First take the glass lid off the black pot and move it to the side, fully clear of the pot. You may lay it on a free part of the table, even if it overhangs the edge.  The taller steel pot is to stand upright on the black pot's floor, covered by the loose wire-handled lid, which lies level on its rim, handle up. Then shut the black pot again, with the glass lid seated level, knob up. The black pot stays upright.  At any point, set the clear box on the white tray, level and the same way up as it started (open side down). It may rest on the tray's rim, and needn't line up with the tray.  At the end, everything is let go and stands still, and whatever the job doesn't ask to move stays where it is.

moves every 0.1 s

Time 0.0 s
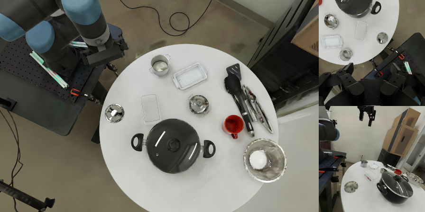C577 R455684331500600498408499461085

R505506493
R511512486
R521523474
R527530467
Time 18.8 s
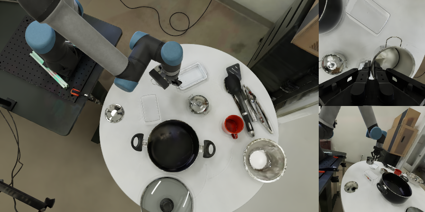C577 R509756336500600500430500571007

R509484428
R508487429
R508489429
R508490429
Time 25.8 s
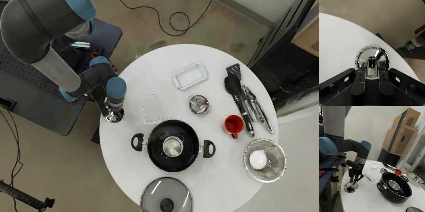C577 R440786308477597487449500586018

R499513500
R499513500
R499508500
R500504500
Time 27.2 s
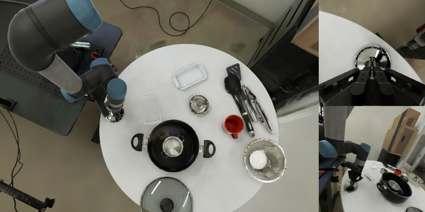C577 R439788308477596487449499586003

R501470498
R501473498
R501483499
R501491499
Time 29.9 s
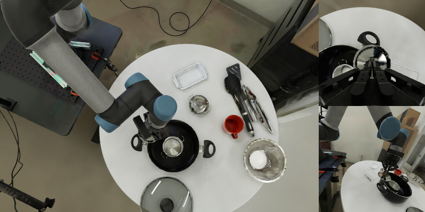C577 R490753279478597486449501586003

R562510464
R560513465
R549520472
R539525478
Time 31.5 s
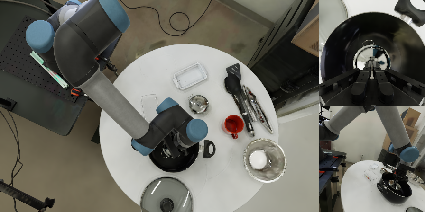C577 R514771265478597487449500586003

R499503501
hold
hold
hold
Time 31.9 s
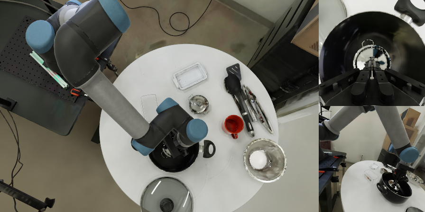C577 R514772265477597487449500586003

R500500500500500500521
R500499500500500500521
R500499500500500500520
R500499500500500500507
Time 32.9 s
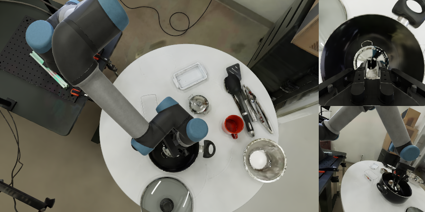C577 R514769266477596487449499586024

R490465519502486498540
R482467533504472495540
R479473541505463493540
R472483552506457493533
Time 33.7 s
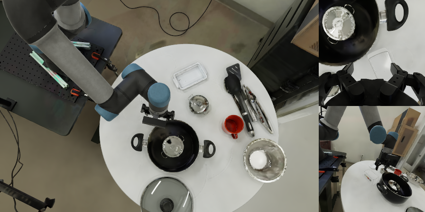C577 R493761300497600494401498515084

R476514544509457497500
R483523530506471498500
R487528522502485498500
R495525509499497499500
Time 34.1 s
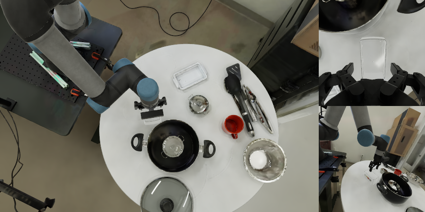C577 R487770311499600500402499482084

R498520504
R501509500
R500505500
hold
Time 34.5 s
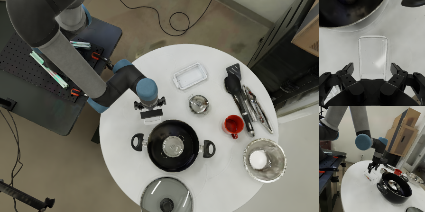C577 R487773311500600500402500481084

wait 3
R499507501
R498514501
R498518502
R498515501
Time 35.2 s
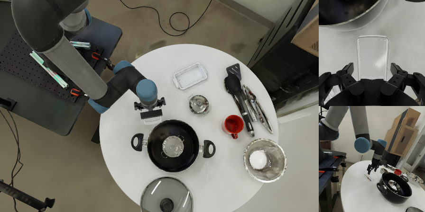C577 R486777312500600500402500481084

R499513501
R499512500
R500512500
R500511500
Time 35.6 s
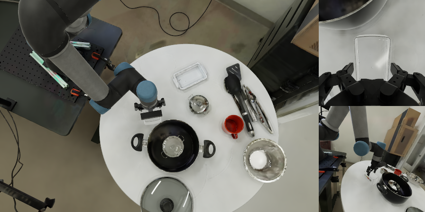C577 R486782312500600500402500481084

R500507500
R500503500
hold
hold
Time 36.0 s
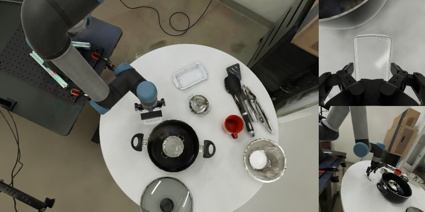C577 R486783312500600500402500481084

R500500500500500500460
R500499500500500500460
R500499500500500500460
R500498500500500500460
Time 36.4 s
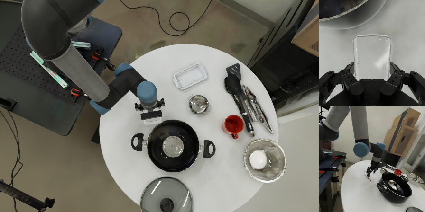C577 R486783312500600500402500481076

R500488500500500500460
R500477500500500500460
R501471499
R501472499
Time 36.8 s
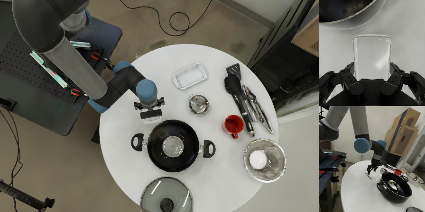C577 R486778312499600500402499481076

R502481498
R502489498
R502495498
R501496499
R501496499
R501496499
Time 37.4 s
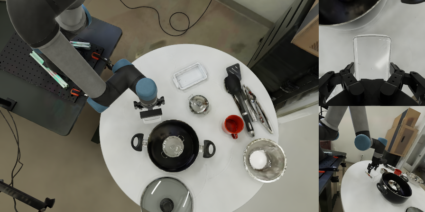C577 R486774312500600500402500481076

R501496499
R501498499
hold
hold
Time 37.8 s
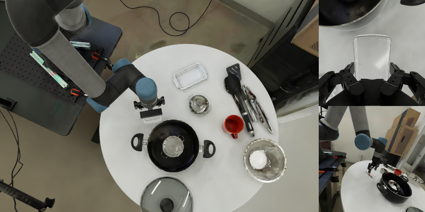C577 R486773312500600500402500481076

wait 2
R506493505500501500490
R511486511500503500490
R527483524500505500490
R539484533500506500490
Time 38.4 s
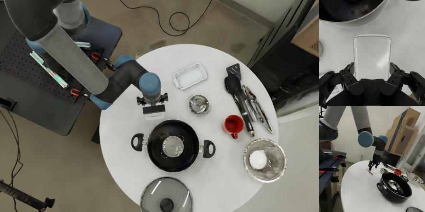C577 R492769317500600500401500485076

R553488544500506500490
R557491548500505500490
R560495551500505501490
R560496550501506501490
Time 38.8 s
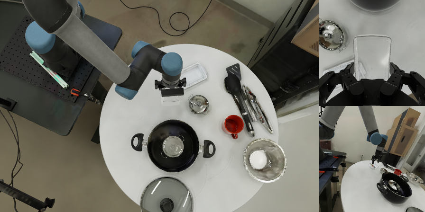C577 R512764334500600499400500492076

R559500550501506501490
R558502550501506501490
R551508545500506501490
R545511539500507501490
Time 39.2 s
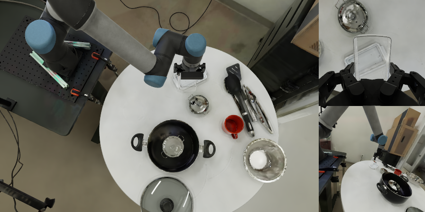C577 R530763350501600500400501499076

R528521525500505501490
R516527515501503501490
R502532505
R500530503
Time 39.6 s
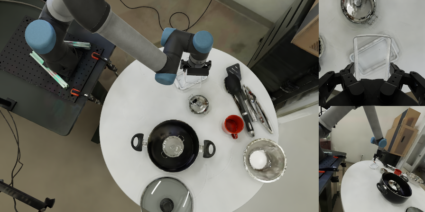C577 R538771357501600500400501504076

R498526502
R498522502
R497515501
R497510501
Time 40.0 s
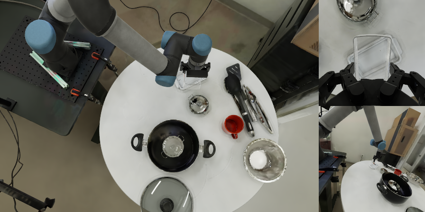C577 R539775357501600500400501504076

R497507501
R497507501
R497507501
R497506501
R498505501
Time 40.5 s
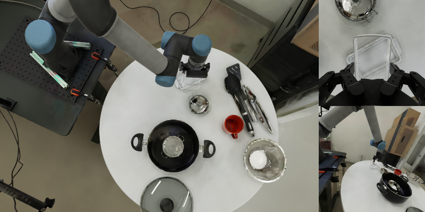C577 R538776357500600500400500504076

R499503501
R499502501
hold
R500500500500500500514
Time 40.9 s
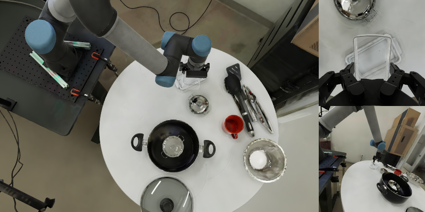C577 R538777357500600500400500504076

R500499500500500500509
R500499500500500500509
hold
hold
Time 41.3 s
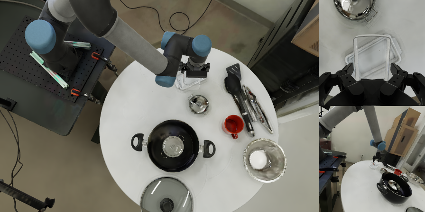C577 R538777357500600500400500504084

hold
R501490495
R501481490
R500467476
R499458465
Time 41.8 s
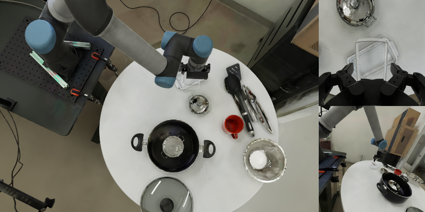C577 R537771353499600500400499504084

R496456447499498499485
R494460438499496499485
R490472429499494499487
R488479426500494499500
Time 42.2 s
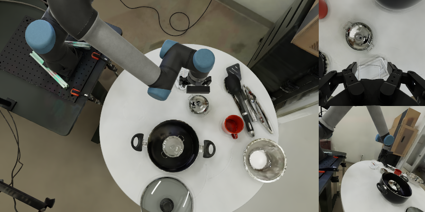C577 R535761334499600500400499500069

R485488424500494499500
R484492424500494499500
R483495425499494499500
R483498425499494500500
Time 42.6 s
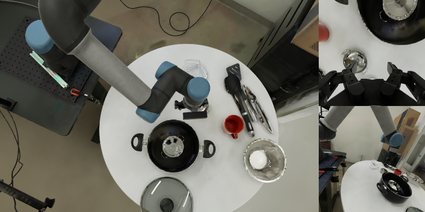C577 R530758308500600500400500492070

R483500426500494500500
R482502425500494500500
R482502426500494500500
R482503425500494500500
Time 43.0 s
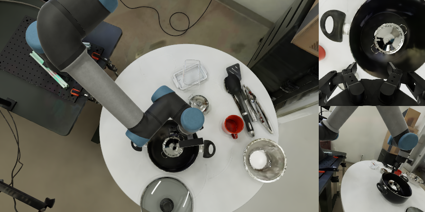C577 R524758278500600500401500484070

R482503426500493500500
R481504425500493500500
R481503426500494500500
R481503426500494500500
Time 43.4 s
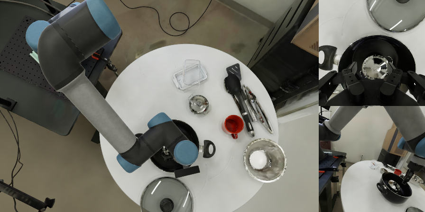C577 R519759252500600500403500476070

R481503426500494500500
R481504426500494501500
R481505426500495501500
R480506427500495500500
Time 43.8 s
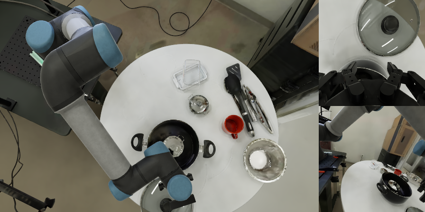C577 R514760228500600500405500470070

R480511428500494500500
R481516430501494500500
R485524444501495501500
R488529457501496500500
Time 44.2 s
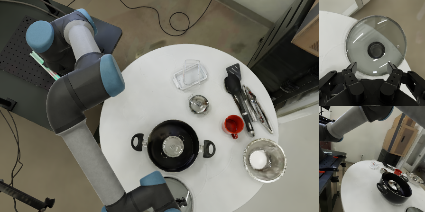C577 R509765202500600500407500463070

R493528478
R495523488
R497513498
R498507498
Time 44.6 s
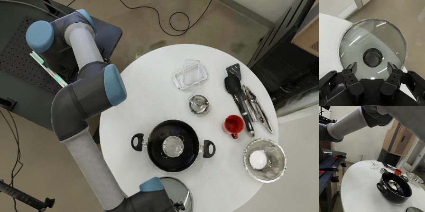C577 R508772198500600500408500461070

R499502499
R499502499
R498502499
R498502499
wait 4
R499509500499500500494
R499519500499500500494
R499522500500500500495
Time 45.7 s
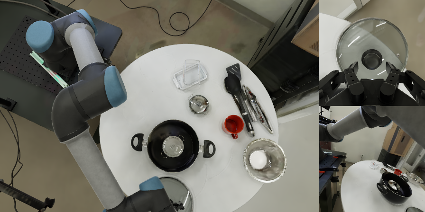C577 R507776198500600500408500461064

R500518500
R500514501
R500514501
R500509500
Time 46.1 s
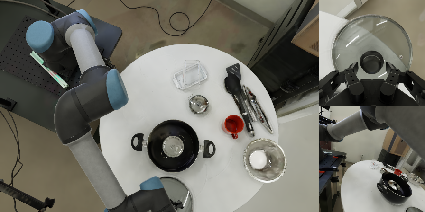C577 R507781198500600500408500461064

R500504500
hold
hold
hold
R501499500500500500460
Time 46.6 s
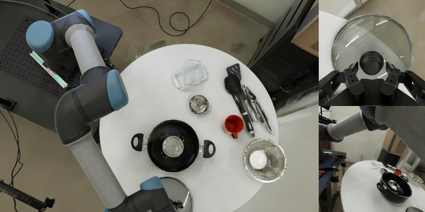C577 R507782198500600500408500461064

R501499500500500500460
R501498500500500500460
R500498500500500500460
R500488500500500500460
